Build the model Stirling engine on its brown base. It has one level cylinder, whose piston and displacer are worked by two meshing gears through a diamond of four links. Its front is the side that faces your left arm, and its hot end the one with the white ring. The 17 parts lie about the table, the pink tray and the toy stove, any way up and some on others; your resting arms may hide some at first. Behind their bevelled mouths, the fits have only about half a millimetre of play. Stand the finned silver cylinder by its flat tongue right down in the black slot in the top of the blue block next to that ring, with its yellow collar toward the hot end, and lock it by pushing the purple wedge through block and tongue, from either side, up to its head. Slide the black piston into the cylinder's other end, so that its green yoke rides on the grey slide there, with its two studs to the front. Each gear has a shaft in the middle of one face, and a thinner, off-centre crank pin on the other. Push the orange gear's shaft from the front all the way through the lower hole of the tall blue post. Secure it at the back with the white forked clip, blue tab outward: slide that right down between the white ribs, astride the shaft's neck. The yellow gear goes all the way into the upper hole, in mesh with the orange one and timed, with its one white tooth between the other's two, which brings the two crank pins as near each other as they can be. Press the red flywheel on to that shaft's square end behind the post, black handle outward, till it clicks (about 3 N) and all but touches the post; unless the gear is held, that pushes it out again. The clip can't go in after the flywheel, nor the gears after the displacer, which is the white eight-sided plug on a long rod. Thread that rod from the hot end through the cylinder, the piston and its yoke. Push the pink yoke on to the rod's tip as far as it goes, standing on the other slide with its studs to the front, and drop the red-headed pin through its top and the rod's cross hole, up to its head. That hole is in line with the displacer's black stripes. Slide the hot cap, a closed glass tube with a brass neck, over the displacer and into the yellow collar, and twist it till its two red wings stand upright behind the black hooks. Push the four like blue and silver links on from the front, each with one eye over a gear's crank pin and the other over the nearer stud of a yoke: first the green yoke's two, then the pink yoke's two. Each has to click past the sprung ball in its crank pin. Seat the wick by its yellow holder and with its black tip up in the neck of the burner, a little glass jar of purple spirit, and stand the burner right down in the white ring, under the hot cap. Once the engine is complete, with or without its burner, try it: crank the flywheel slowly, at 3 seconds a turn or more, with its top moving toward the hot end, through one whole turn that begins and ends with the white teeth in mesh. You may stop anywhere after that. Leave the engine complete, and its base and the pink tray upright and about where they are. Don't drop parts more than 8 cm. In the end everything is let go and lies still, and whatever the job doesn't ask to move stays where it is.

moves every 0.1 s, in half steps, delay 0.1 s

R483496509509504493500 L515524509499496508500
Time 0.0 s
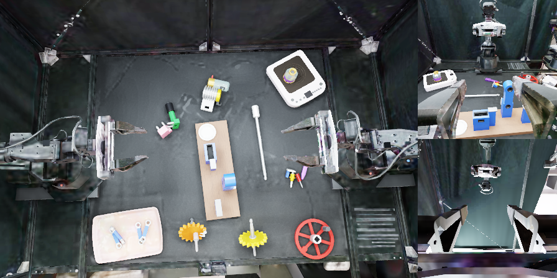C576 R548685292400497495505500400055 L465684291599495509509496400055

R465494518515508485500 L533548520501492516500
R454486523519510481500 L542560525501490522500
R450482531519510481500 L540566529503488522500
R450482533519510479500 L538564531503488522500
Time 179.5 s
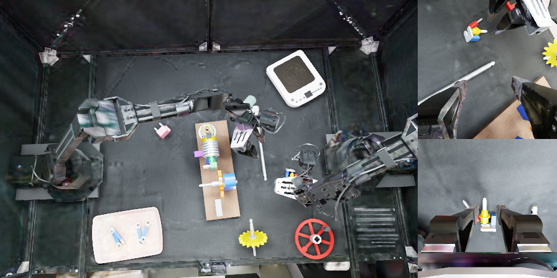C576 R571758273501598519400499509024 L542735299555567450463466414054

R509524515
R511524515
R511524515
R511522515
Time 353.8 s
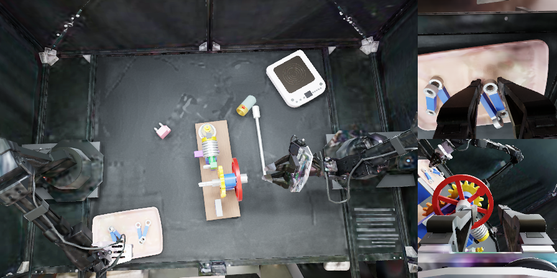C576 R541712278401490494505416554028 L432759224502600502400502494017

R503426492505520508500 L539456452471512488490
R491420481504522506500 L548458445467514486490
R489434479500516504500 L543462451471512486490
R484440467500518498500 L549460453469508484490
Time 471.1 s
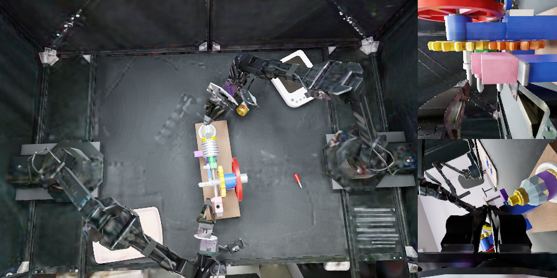C576 R500735317450521416542591498000 L503735262512500599504600499048

hold
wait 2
R503500514 L498500476
R506496526 L495502458
R508496533 L493504451
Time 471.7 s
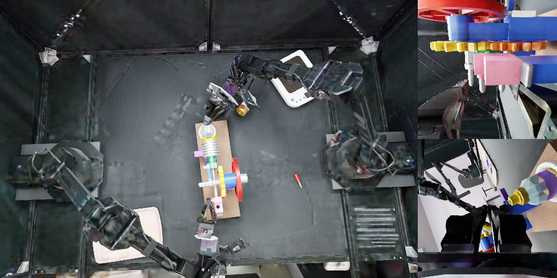C576 R500734317450521416542591498000 L504734261511501599505600499048

R511496541 L491512449
R513500541 L493512455
R512500535 L494512466
R510504529 L494514472
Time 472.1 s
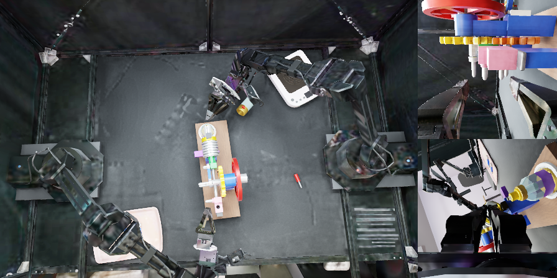C576 R502733322451521416541591499000 L503733254511501599506600498048

R508504527 L496514474
R508504527 L494512474
R510504529 L496512474
R508506529 L496512474
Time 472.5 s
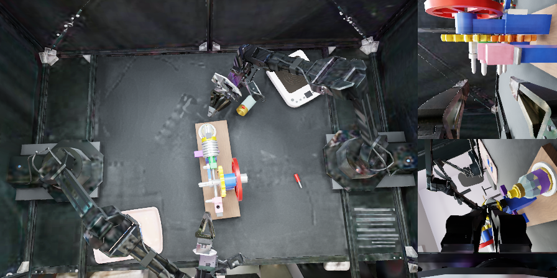C576 R504732324451521416541591499000 L503734252511501599505600498048

R505506522 L495512480
R503508516 L495510486
R501506514 L497512490
R501508512 L497510490
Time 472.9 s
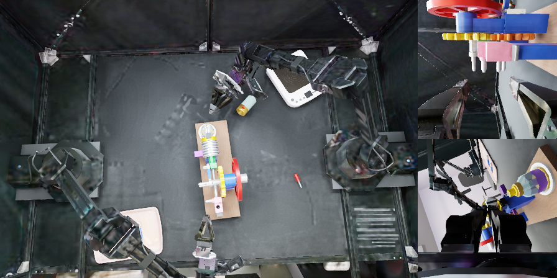C576 R504731326451521416541591499000 L502734250511501599505600498048

R501510512 L497512490
R501510512 L497512490
R499506510 L499508492
R499504508 L498504494
R500504504 L500504498
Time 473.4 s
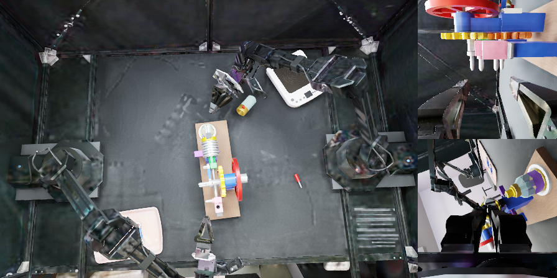C576 R504732327450521416542591498000 L502735249512500599504600499048

hold
hold
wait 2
R500490498505508508530 L492470501498502498506
R498480498511516515530 L484442501496502498506
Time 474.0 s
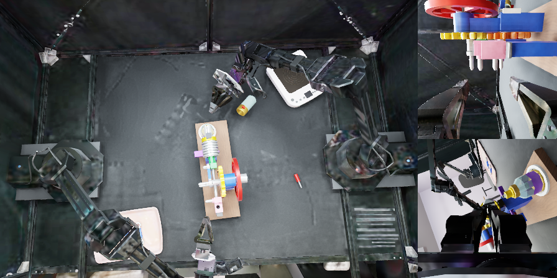C576 R504733327450521416541591498004 L502735249512500599504600500049

R500474496511518517521 L484432501494502496500
R492472497513518517500 L478424507490502497500
R484474499513520515500 L471424518488500501500
R478472495515520517500 L468416524486498501500
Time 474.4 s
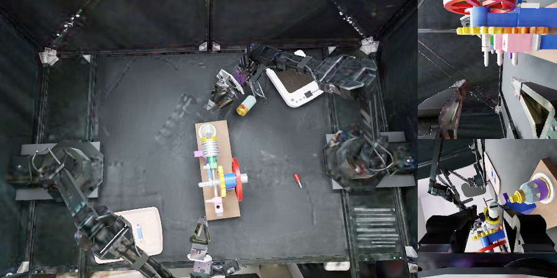C576 R503730328439522424533594501029 L499726249513503599505600497053

R484476493511514513500 L477438517490498501500
R483478491511514511500 L474446528486496505500
R478476493513518513500 L467448540481494509500
R474472492515520515500 L463438552477490511500
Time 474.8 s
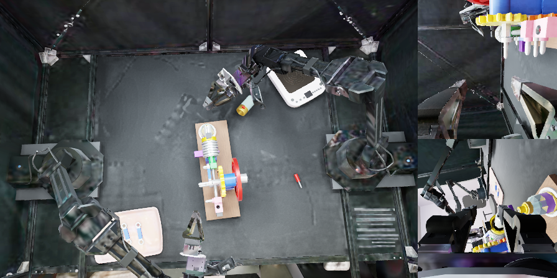C576 R500727329430522433526596504029 L495715252511510599502599489053

R470466496519524515500 L462446564471486514500
R468464500521530515500 L459458573465482520500
R472464506523534516500 L463474574463482522500
R474464506523536514500 L463484568461484521500
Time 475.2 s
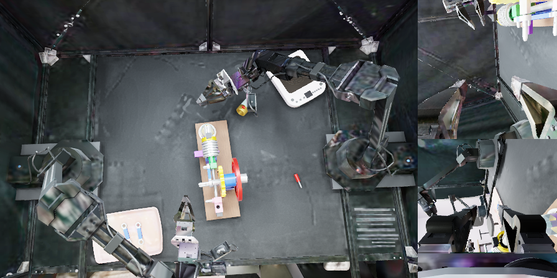C576 R494722331418523448519597513029 L488707261502528596494596472053

R481468511523538510500 L468496558461484521500
R487470513522538505500 L471500552459486521500
R497476516522538501500 L475508544459486519500
R505482516522538499500 L477510541459488519500
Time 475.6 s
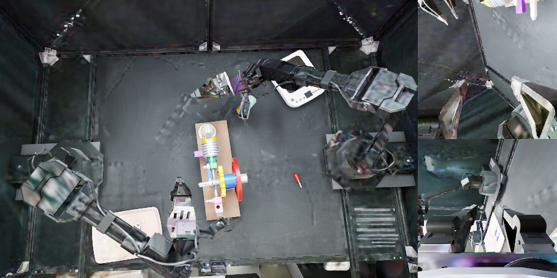C576 R491716334407523472517596523029 L483706270489550586485585449053

R515490515520538493500 L480514533457490517500
R523498514519540489500 L482514527457490517500
R535508510517538483500 L487514521455490515500
R546518507513536479500 L491516517455492513500
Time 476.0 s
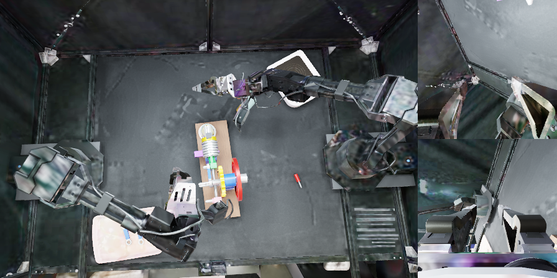C576 R493714339404529499527591530029 L480708274478568570480567429053

R558530502510534473500 L497512514453492509500
R566538496508532468500 L501510510453494507500
R571544487504526464500 L508506507454494503500
R576552479500522464500 L510504503456496501500
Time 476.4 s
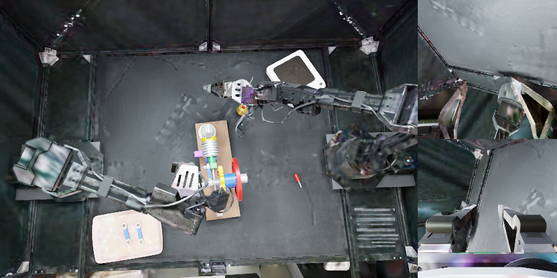C576 R502717341412542521547583529029 L479711276470582549479544413053

R559542480500514472500 L508500501466496500500
R558544474500510472500 L512500499468498498500
R562548468498508470500 L514500497466498496500
R562546466498506470500 L516500501468498496500
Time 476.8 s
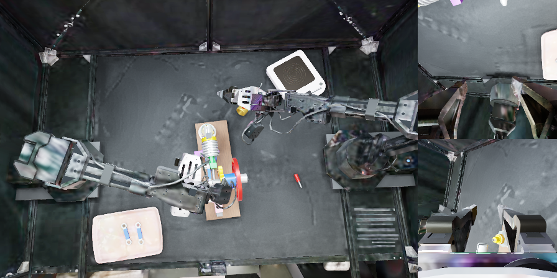C576 R514724338425559530565573521029 L481712276469591529479523405053

R563546462498502468500 L518498501466496496500
R567550458496500466500 L520496499466498494500
R567550456492500467500 L522496499466498492500
R567550452492498467500 L524498500466500492500
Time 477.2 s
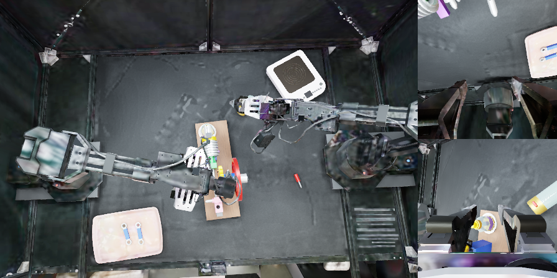C576 R524730333435570530576563518029 L483712275470595513480508402053

R569550450490496467500 L526494500467500490500
R570550448490494467500 L528494502467498490500
R570548446488494467500 L532494502467498490500
R570546442488492467500 L534494500467500488500
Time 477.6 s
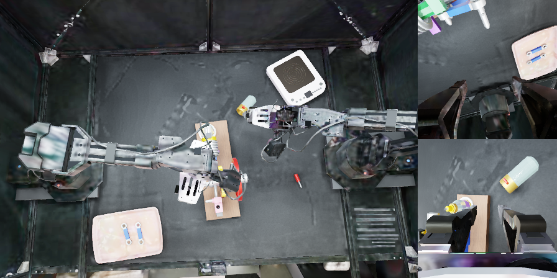C576 R534736326448581526585550515029 L487711275475597496480491402053

R570544442488490467500 L536498502469500488500
R572542443486488467500 L538498502469500488500
R572540441486486467500 L540496505469500486500
R568538440486486469500 L540496505469500486500
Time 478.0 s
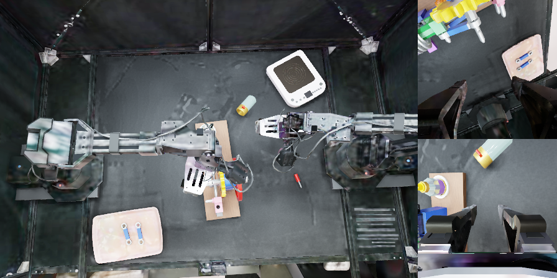C576 R545741317461591517592537515029 L492709275482596479478476406053

R568536438484484469500 L542492509469498484500
R572536439484484469500 L545492511469498480500
R568532442484484471500 L543492511471498482500
R568530438484482471500 L547490513469498480500
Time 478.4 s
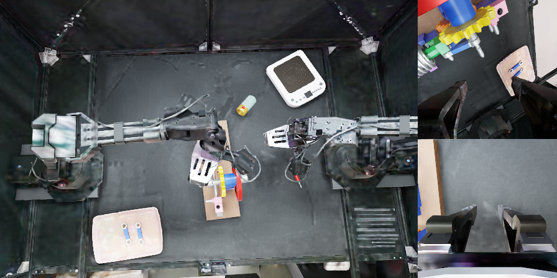C576 R555745307474596506595524519029 L499708277491593464475463411053

R572528437482480471500 L551488515469498478500
R566524442482482473500 L547490517473498478500
R566522440480482473500 L551488523474498476500
R568522436480480471500 L556486526470498472500
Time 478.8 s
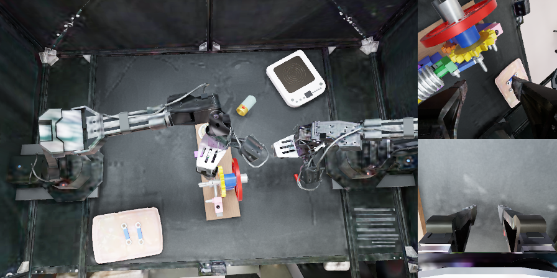C576 R565747296488599492596513525029 L507706280503586449469452418053

R560520446482480475500 L551488523474496476500
R550526443480478473500 L556488532474494472500
R542534437476478470500 L564486536470494468500
R533530452483482477500 L573488549470492462500
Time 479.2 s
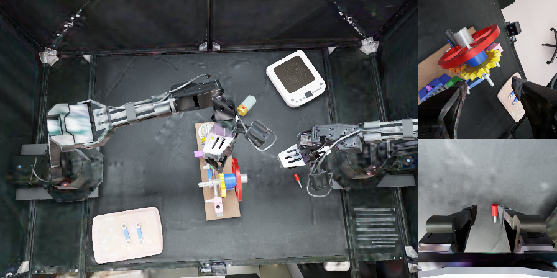C576 R572750287502598479594505534029 L516705284516576437462446425053

R522518473491488485500 L574492559470490462500
R515510491497492492500 L553494544478492472500
R512510495498494494500 L551500543482492473500
R512510495500494494500 L557504546482490469500
